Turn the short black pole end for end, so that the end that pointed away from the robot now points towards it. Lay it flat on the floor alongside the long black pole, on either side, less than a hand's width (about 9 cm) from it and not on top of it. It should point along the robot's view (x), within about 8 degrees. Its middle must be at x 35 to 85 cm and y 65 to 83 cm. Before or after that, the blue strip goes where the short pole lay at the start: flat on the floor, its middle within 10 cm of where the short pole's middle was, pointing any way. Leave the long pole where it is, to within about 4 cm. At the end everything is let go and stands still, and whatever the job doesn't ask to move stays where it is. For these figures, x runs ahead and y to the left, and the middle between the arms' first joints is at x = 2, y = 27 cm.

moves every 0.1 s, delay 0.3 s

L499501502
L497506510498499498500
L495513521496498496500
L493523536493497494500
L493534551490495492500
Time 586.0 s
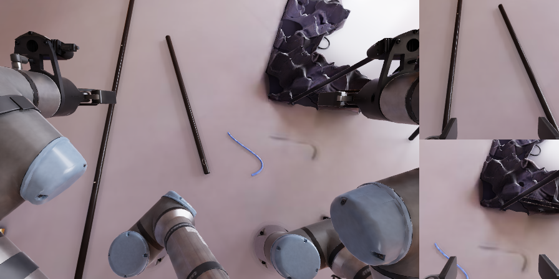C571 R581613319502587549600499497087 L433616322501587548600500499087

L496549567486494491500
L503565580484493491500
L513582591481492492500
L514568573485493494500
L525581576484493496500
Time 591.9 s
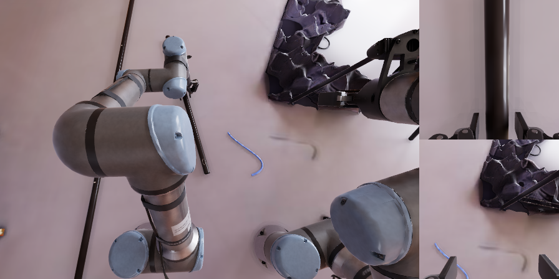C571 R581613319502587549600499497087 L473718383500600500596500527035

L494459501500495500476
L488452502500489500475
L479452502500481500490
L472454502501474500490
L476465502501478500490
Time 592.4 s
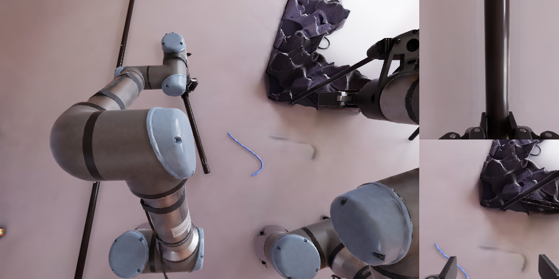C571 R581613319502587549600499497087 L473713383500600499596500528024

L483475501501484500490
L490484501501491500490
L495490501500496500490
L497494501
L498495501
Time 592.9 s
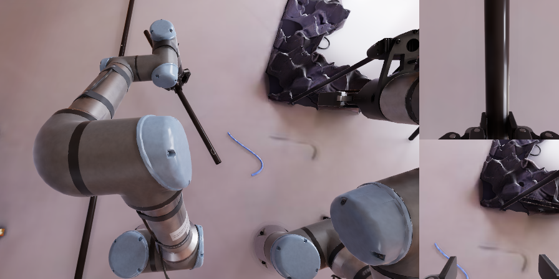C571 R581613319502587549600499497087 L467702383500600499588500547024

L499496501
L499496501
L499497501
R500500500500500500460 L494497502501493500490
R500500500500500500460 L489498502501486500490
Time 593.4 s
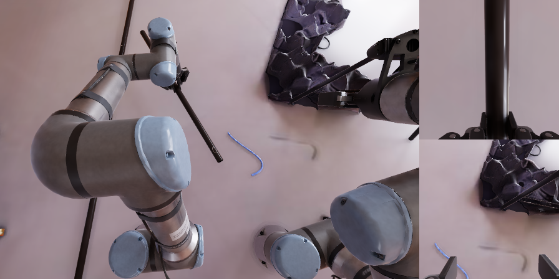C571 R581613319502587549600499497087 L466701383500600499587501549024

R500500500500500500460 L484499502501480500490
L481500501501476500490
R500500500500500500460 L479501501501474500490
R500500500500500500460 L479501501501473500490
R500500500500500500473 L479501501500473500490
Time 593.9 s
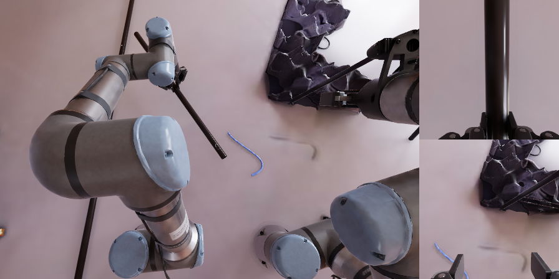C571 R581613319502587549600499497067 L464701383500600499582501557024

R500500500500500500473 L479501501500473500490
R500500500500500500482 L478501501500473500490
L478501500500472500490
L478502500500472500490
L478502500500472500490
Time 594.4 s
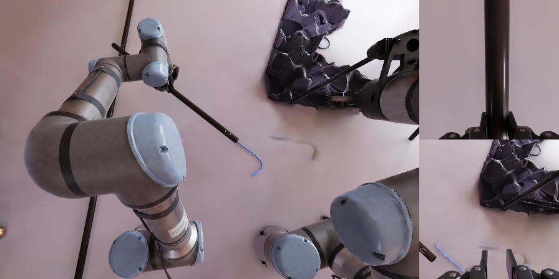C571 R581613319502587549600499497022 L458701383500600500563500577024

L478502501501472500490
L478502501501472500490
L478502501501473500490
L479502501500473500490
L479503500500473499490
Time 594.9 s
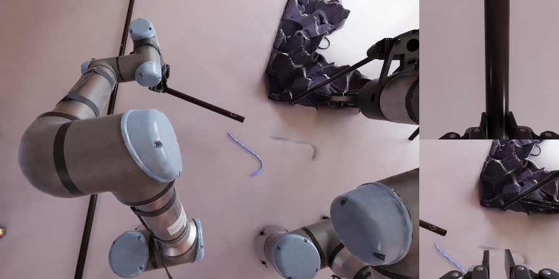C571 R581613319502587549600499497020 L451702383500600500538500592024

L479503500500472499490
L478503500500472499490
L478503500500472500490
L478503501500472500490
L478503501500473500490
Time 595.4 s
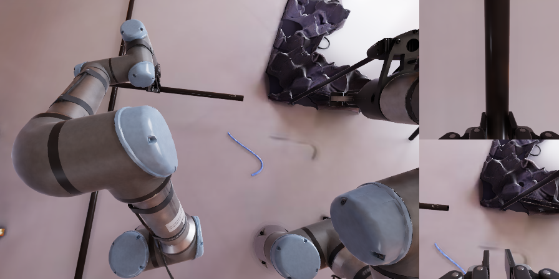C571 R581613319502587549600499497020 L445702383500600500511500599024

L478503501500473500490
L478503501500473500490
L478503501500472500490
L478503501500472500490
L478503501500472500490
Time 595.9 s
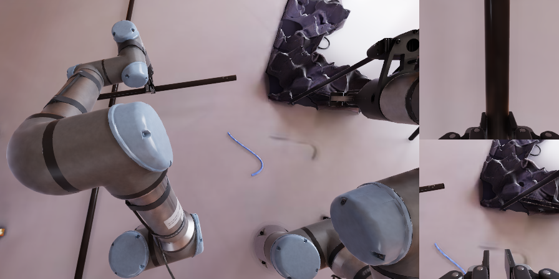C571 R581613319502587549600499497020 L439703383500600500482500598024

L478502501500472500490
L478502501500473500490
L478502501500473500490
L478502501500473500490
L477503502500472500490
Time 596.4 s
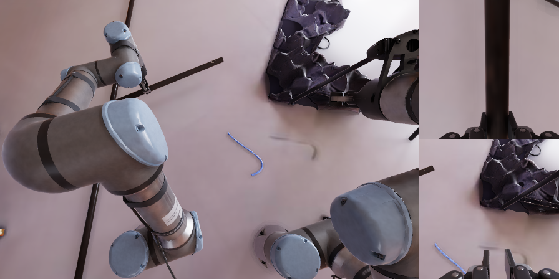C571 R581613319502587549600499497020 L432704383500600500454500589024

L477503502500472500490
L477503502500472500490
L478503501500472500490
L478502501500473500490
L478502501501473500490
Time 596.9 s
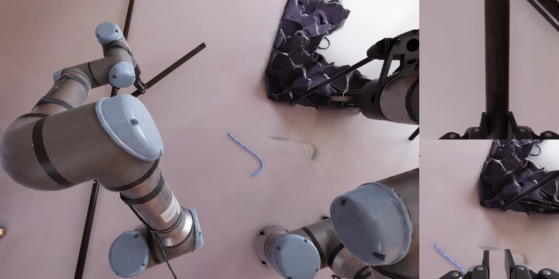C571 R581613319502587549600499497020 L426705384500600500431501572024

L478502501501473500490
L478502501501472500490
L478503501500472500490
L478503501500472500490
L478503502500472500490
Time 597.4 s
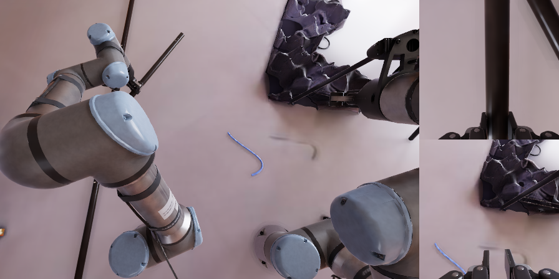C571 R581613319502587549600499497020 L419705384500600500413500550024

L478504501500473500490
L479505501500474500490
L483504501500479500490
L485506501500483500490
L487507501500486500490
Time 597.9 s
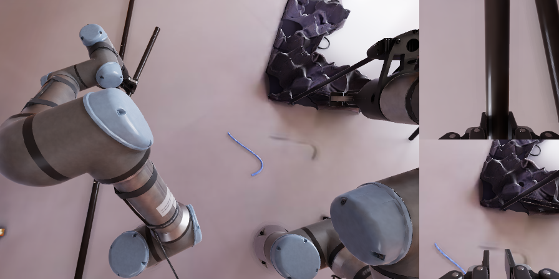C571 R581613319502587549600499497020 L413706384500600500403500523024

L488508501500489500490
L490509501500492501490
L491510501500495501490
L492510501
L493510501
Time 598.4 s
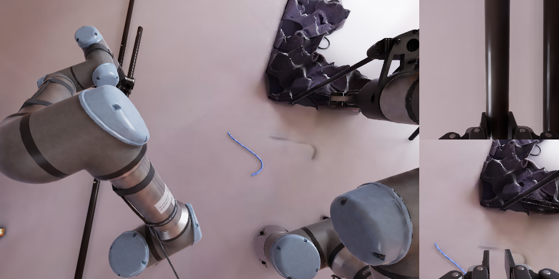C571 R581613319502587549600499497020 L408708384500600500400500505024

L495508500
L496508500
L497508500
L498508500
L498507500
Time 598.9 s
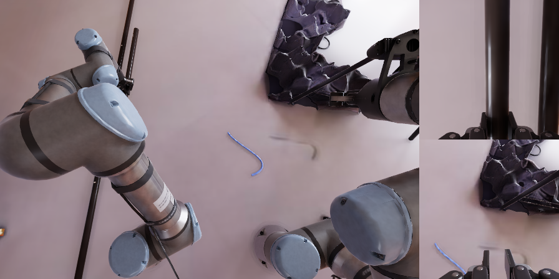C571 R581613319502587549600499497020 L406711384500600500400500502024

L498507500
L498506500
L499506500
L499505499
L499505499
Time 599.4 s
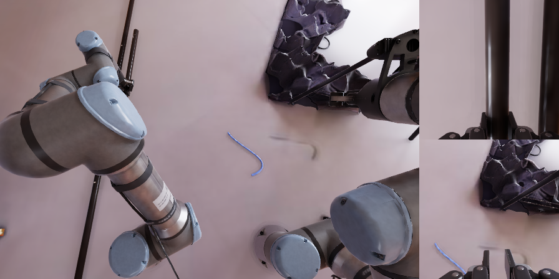C571 R581613319502587549600499497020 L406713384500600500400500502024

L499505499
L499505500
L499505500
L500505500
L500505500
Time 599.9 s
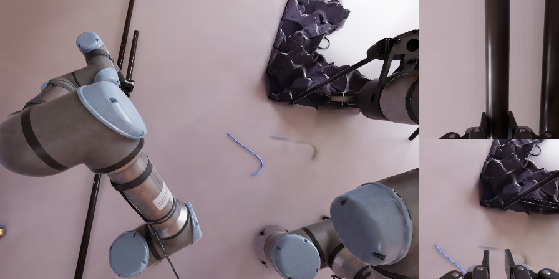C571 R581613319502587549600499497020 L406714384500600500400500502024

L500505500
L500505500
L500505500
L500504500
L500503500
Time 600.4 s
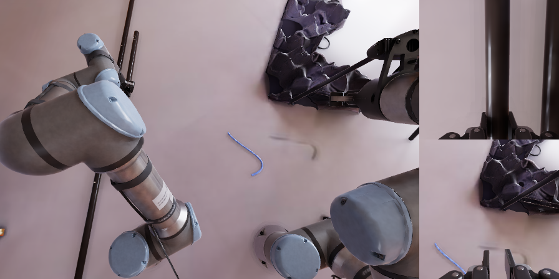C571 R581613319502587549600499497020 L405715384500600500400500502024

L500502500
hold
hold
hold
hold
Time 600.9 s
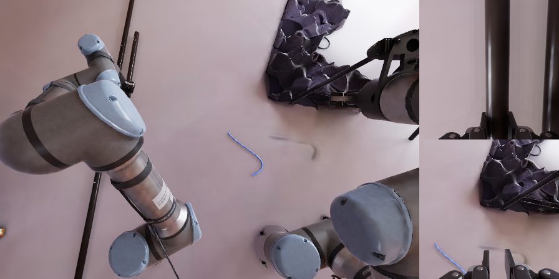C571 R581613319502587549600499497020 L405716384500600500400500502024

hold
L500499500500500500519
L500498500500500500519
L500498500500500500519
L500498500500500500519
L500482500500500500511
L500465500
L492447500
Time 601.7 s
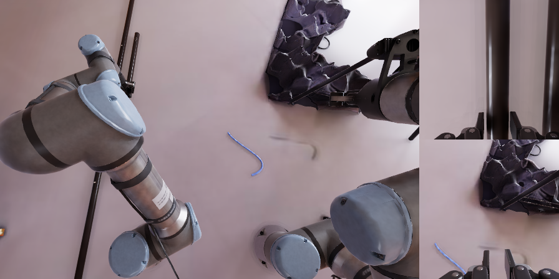C571 R581613319502587549600499497020 L405717384500600500400500502038

L484436501
L476429501
L471426501
L477442500
L483459500
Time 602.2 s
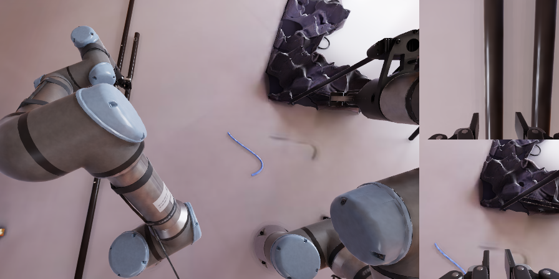C571 R581613319502587549600499497020 L404706384500600500400500502044

L490476500
L495487500
L497493500
L499496500
L499497500
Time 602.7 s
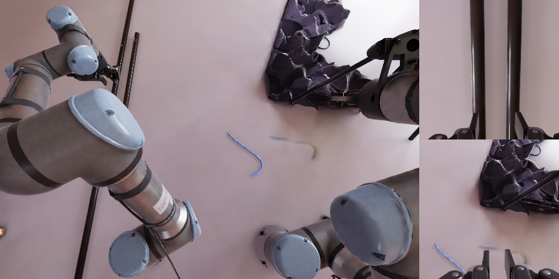C571 R581613319502587549600499497020 L398691384500600500400500502044

L499497500
L499497500
L499498500
hold
hold
hold
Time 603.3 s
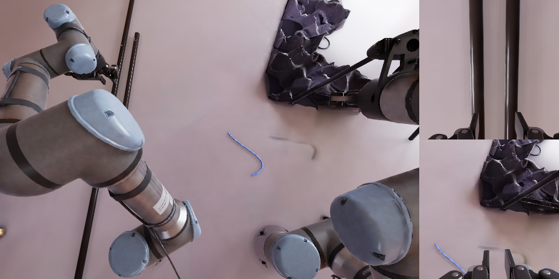C571 R581613319502587549600499497020 L398690384500600500400500502044

hold
R494511507498497499500
R478541524494490497500
R455587543487480494500
R457582540488481494500
R439625544483472492500
R452600531486478494500
R438641524481469492500
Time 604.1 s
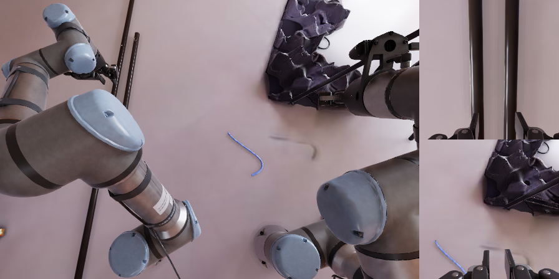C571 R576621324501589545600497504020 L397690384500600500400500502044

R453611514485476494500
R444648501480468492500
R458615495485475494500
R455641478481469493500
R468607478486476495500
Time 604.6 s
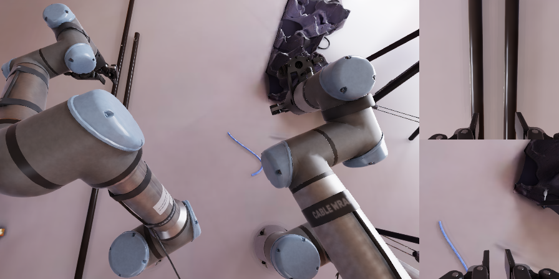C571 R560656334498596529595492531020 L397690384499600500400499502044

R469621462483472495500
R475617453483472496500
R482592460486478497500
R488573463488482497500
R494545475493489498500
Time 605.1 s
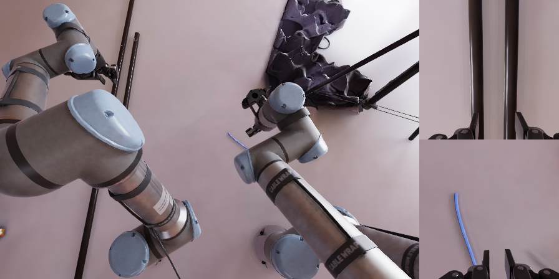C571 R548693329498599512581494558020 L397690384500600500400500502044

R497527484496493499500
R499514491498496499500
R499507495
R500504498
R500502499
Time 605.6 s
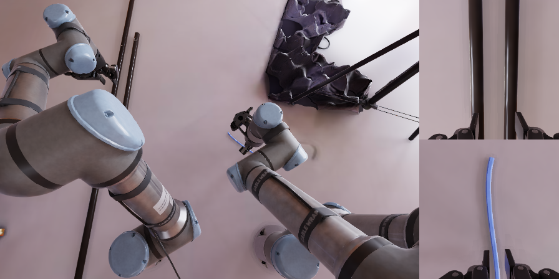C571 R544714320500600501570499571020 L397690384500600500400500502044

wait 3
R500502500
R500503500499501500500
R500503500
R500504500
R500503501
R501503502
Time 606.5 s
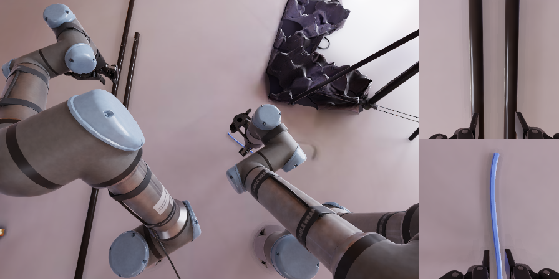C571 R544715319500600500569500572020 L397690384500600500400500502044

R501503502500502501500
R501503502
R501503502
R500503501
R500503500
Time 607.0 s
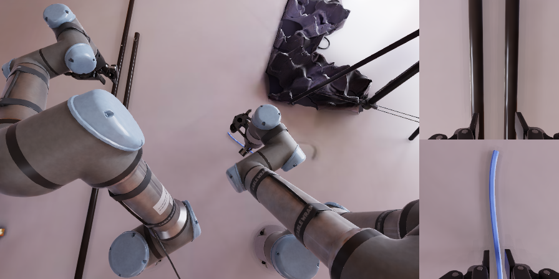C571 R544716319500600499570500572020 L397690384500600500400500502044

R500503500
R501503500
R501503500
R501503500
R500504500
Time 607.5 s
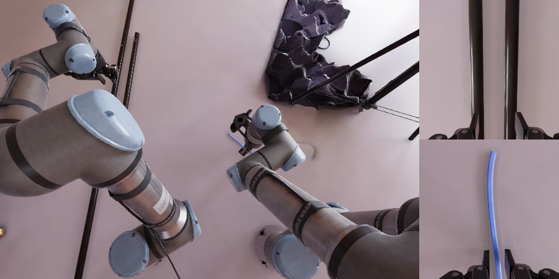C571 R544717320500600500570501571020 L397690384500600500400500502044

R500504499
R500504499
R500503499
R500503500
R500503500
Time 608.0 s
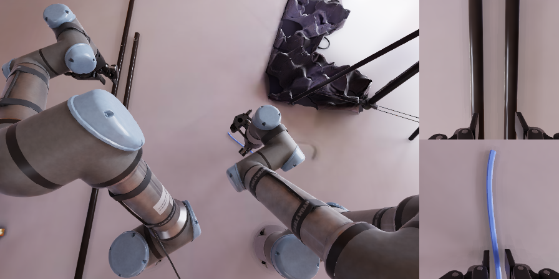C571 R544718320500600500570501571020 L397690384500600500400500502043

R500503500
R500504500
R500500500
hold
R500499499
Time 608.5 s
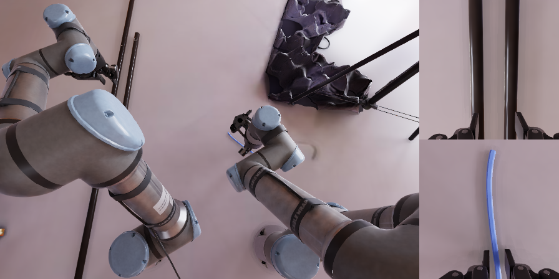C571 R544719320500600500570500571020 L397690384500600500400500502043

hold
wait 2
R500500501500498500480
R500500501500497500480
R500500501500497500480
hold
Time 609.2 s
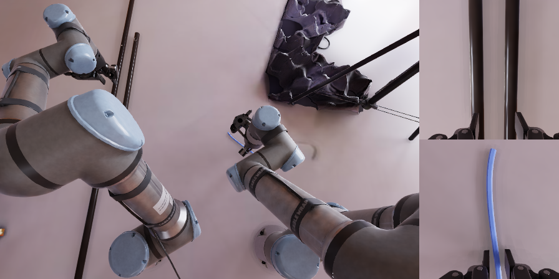C571 R544719320500600499570501571020 L397690384500600500400500502043

R500500500500498500492
R500500500500499500494
R500500500500499500494
R500489500500500500494
R500478500
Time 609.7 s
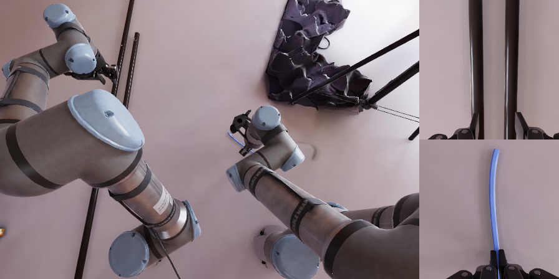C571 R544719320500600499568501573006 L397690384500600500400500502043

R492462508
R483450516
R484458515
R487469512
R492481507
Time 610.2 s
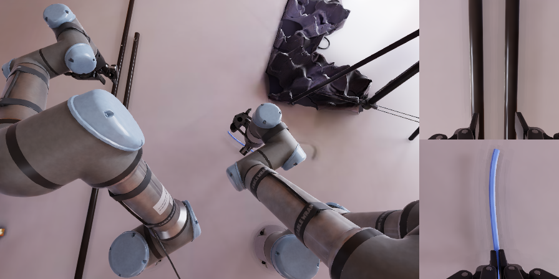C571 R543713321500600499568501573006 L397690384500600500400500502043

R496490504
R498495502
R499497501
R499498501
hold
